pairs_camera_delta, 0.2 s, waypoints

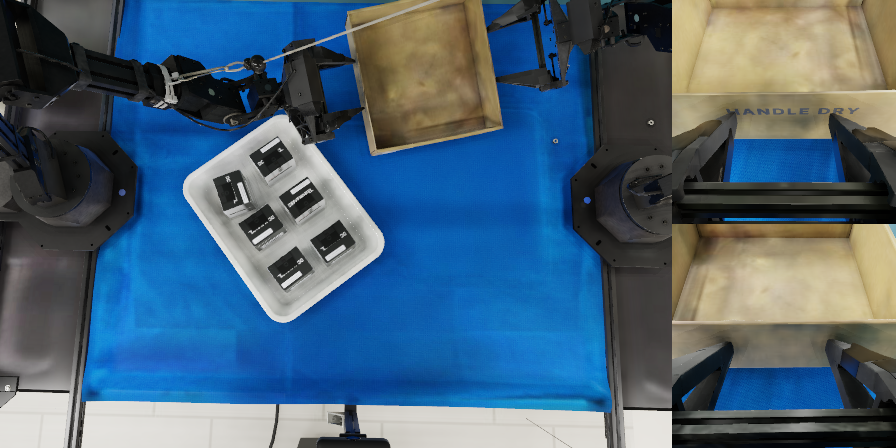R 252 -271 838, -91 14 39, -20 -97 -11, 69. L 26 -219 833, 87 -24 43, 20 97 12, 69. Camera 877, -1 -18 -98

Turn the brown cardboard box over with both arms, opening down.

R: position x=-7 y=+5 z=-19 rotation rx=+8.0 ry=-6.0 rz=-0.1 grip=+1 | L: position x=-1 y=-6 z=-25 rotation rx=+10.4 ry=+4.1 rz=+2.6 grip=+1
